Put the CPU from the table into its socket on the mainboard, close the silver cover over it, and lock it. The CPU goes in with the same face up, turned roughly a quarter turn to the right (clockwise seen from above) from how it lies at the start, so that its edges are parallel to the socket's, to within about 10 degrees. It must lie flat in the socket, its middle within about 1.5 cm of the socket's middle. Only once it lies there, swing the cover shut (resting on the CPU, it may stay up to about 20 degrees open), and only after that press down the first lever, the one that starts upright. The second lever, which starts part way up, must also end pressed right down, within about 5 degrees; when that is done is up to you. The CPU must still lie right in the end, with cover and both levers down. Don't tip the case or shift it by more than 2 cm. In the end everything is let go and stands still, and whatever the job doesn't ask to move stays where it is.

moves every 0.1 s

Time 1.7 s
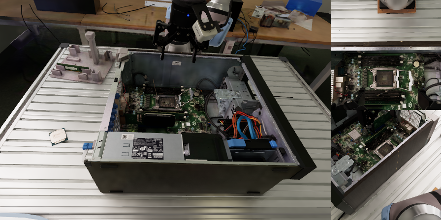C547 R509577376498600507600502500087

R488500495499498500500
R475500489497497499500
R453499479495494498494
R440498472493492497494
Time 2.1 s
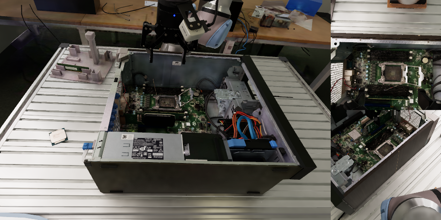C547 R498577371499600503600501506085

R430499468492490497490
R430499468491490497495
R429499468492490498492
R429498468492490498500
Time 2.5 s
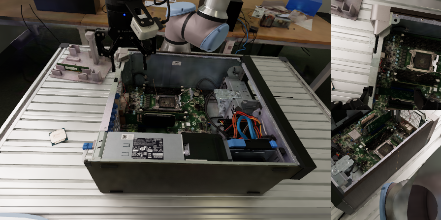C547 R472577359503600492598498519075

R429499468492490497492
R429499469492491497495
R430504469491490497492
R430509469491489497500
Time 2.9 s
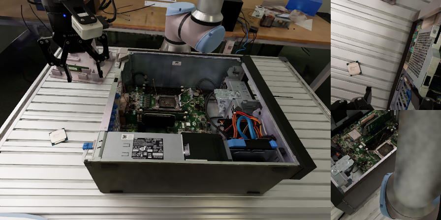C547 R447577348509598482595497531067

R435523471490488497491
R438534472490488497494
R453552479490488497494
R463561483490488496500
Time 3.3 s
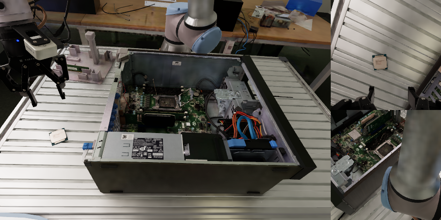C547 R426591338516595472589498546060

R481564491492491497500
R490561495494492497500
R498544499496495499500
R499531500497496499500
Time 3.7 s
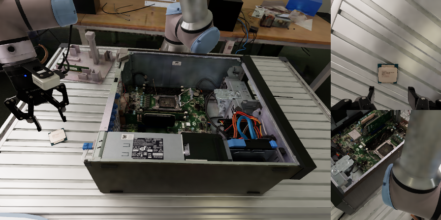C547 R422611336522592467584500554060

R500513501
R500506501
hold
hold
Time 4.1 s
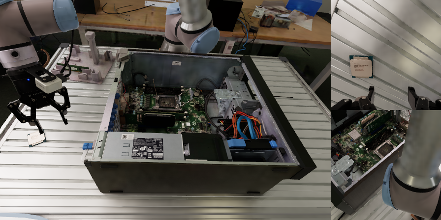C547 R422614336523591466584500555060

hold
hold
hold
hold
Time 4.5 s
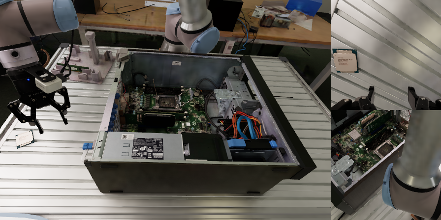C547 R422614336523591466584500555060

hold
R491501498
R482502497
R464503494500501500500
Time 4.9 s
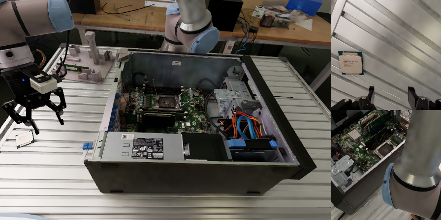C547 R418614336522591466584500555060

R455504492
R453505492500502500500
R459505493
R471504495
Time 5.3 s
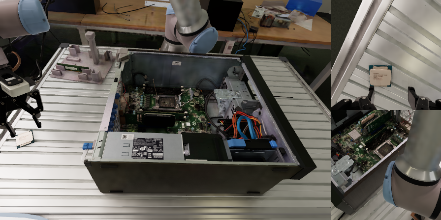C547 R402615333522591465585500553060

R479503496
R491502498
R495501499
hold
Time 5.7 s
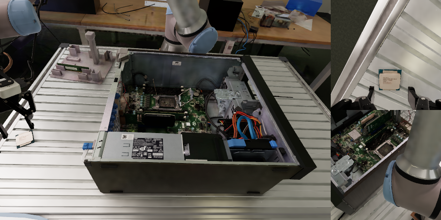C547 R399616332522591465585500553060

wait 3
R499509500
R499518500
R500521500
R501519501
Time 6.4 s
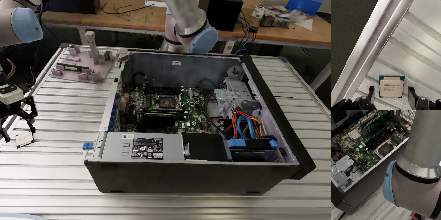C547 R398621332522591465585500553060

R501511501501500500476
R501506500501500500476
R501501500500500500476
R501500499500500500490
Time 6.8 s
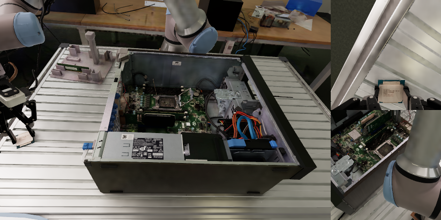C547 R398623332522591466585500553042

R500500500500500500494
R500500501500500500494
R500500500500500500494
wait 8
R500488500500502500490
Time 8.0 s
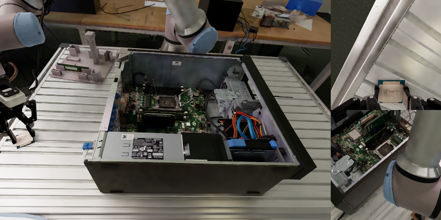C547 R398623333522591466585500553042

R500476500500504500490
R500452499500512500490
R499439499500518500490
R500428500499523500490
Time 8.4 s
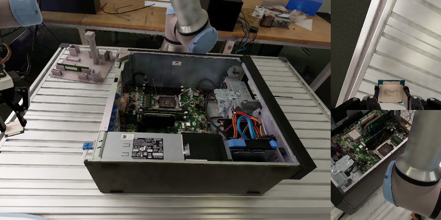C547 R398606332516592463592499539042

R501428501499524500490
R515432506500527500490
R527437511500530500490
R547452517500532500490
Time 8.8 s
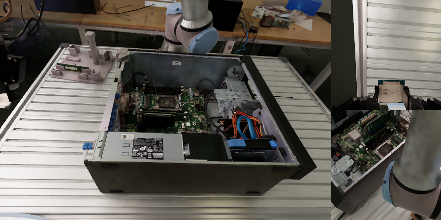C547 R405582335502591460600499504042

R555463520500532500490
R564479523500529500490
R564485524500527501490
R566493525500526501490
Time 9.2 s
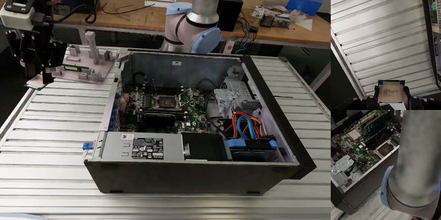C547 R427574344487592462594500467042

R567496525500525500490
R567499525500524500490
R568499525499524500490
R567499525500524500490
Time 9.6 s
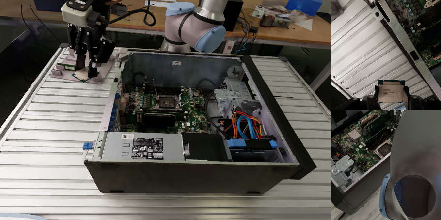C547 R452574353476592468579500439042

R567499526500524500490
R567500526500524500490
R568501526499525501490
R567507526500526500490
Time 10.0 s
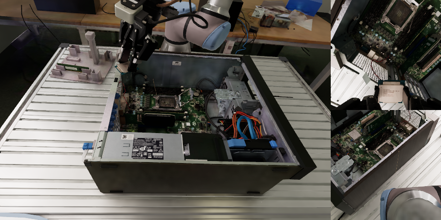C547 R477574363467591477556500417042

R566512526500526500490
R561525525500526500490
R557534524500526500490
R543551520500524500490
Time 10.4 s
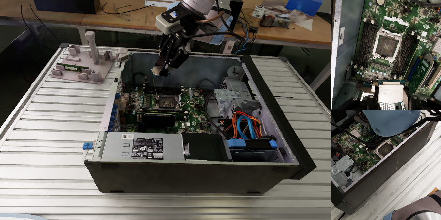C547 R499584372461592490525500403042

R532559516500522500490
R516560510500517500490
R508554506500513500490
R501539503500507500490
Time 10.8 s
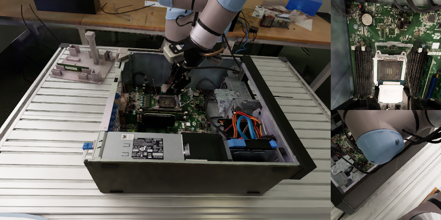C547 R505604375460591498505500400042

R501528502500505500490
R500512501
R500506500
hold
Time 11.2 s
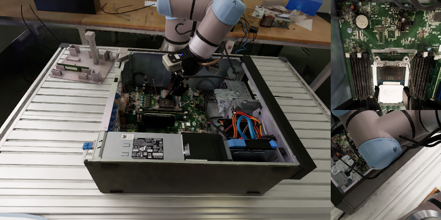C547 R505609376460592499501500400042

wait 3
R500506499
R500513499
R500519500500499500490
R501519500
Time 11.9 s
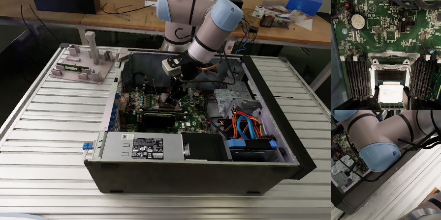C547 R505614375460591499502499400042

R501516501
R501513501
R500507501500500500514
R500503501
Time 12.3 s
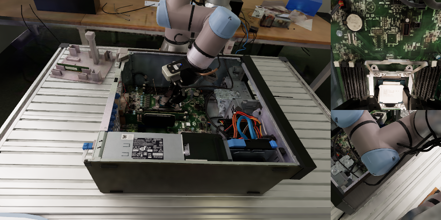C547 R505618375459591499502499400045

hold
R500500500500500500496
R500500499500500500490
R500500499500500500490
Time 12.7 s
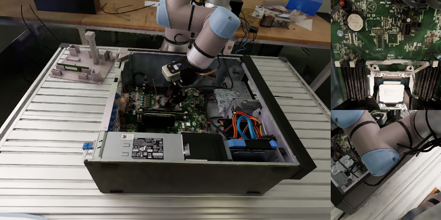C547 R505618375459591499502500400046

hold
hold
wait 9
R502487500
R504475500500500499500
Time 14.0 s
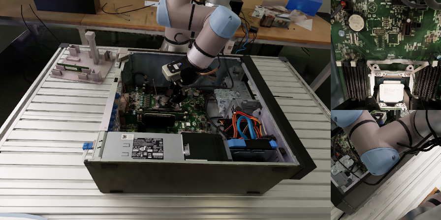C547 R505615375459591499502500400045

R519462500499500495483
R533461500499500492483
R547465500499500492470
R551472501499500494483
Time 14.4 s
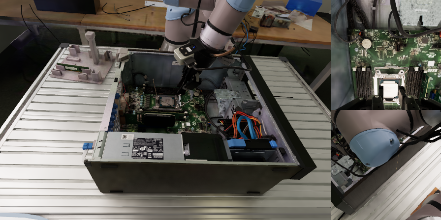C547 R518602376467594499502499400023

R551488501499500496480
R547499501499500498492
R529518500500500500493
R514528500
